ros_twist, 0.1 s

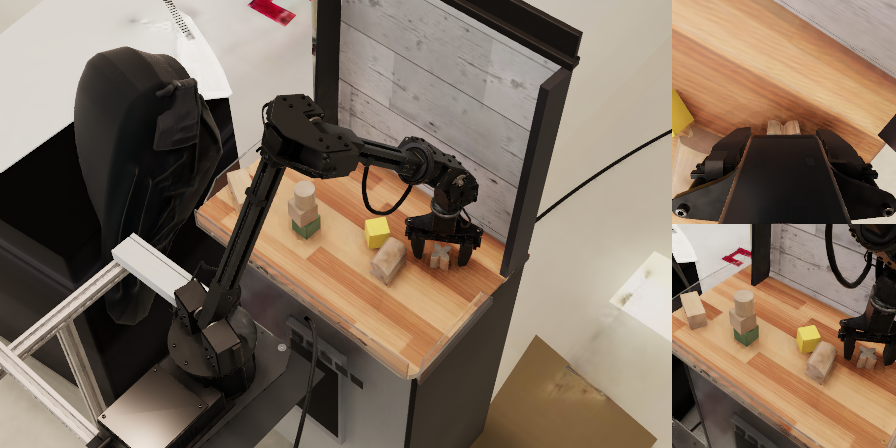R 325 -94 25, 1 -2 -100, 47 -88 2, 51. Camera -377 -510 1135, 46 39 -79, 65 -76 0

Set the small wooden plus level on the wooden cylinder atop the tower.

twist: {linear: {x: 0.001, y: -0.007, z: -0.017}, angular: {x: -0.01, y: -0.04, z: 0.01}}
gripper: {position: 0.047}
